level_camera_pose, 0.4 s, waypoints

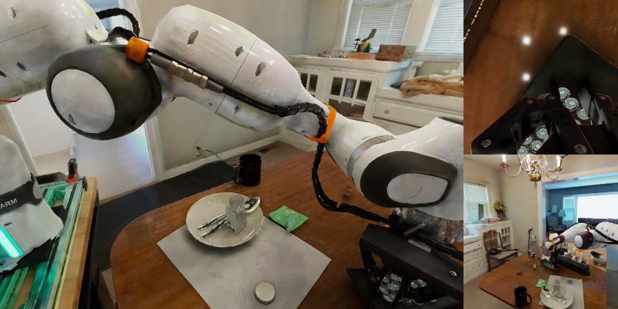R 296 452 272, -7 100 -7, -68 0 73, 29. Camera 485, -1 46 89, 100 2 0
R574613318493600493432500573029

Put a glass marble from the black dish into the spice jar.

R576614318495600493434502575029
